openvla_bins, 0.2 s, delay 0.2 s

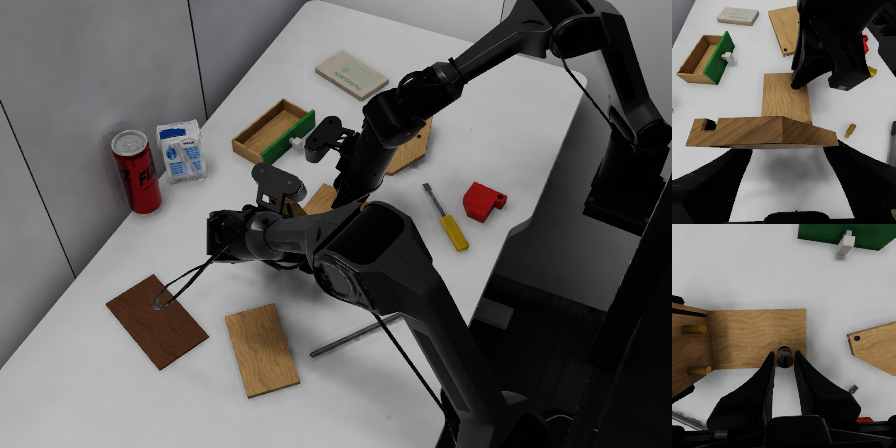R 20 -41 1289, -26 48 84, 52 -66 54, 20. L -60 22 1228, 34 3 94, 86 38 -33, 88. Camera 1023, 0 -64 -77

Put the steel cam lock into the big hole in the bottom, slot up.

128 128 128 128 128 128 34 128 128 128 128 128 128 208
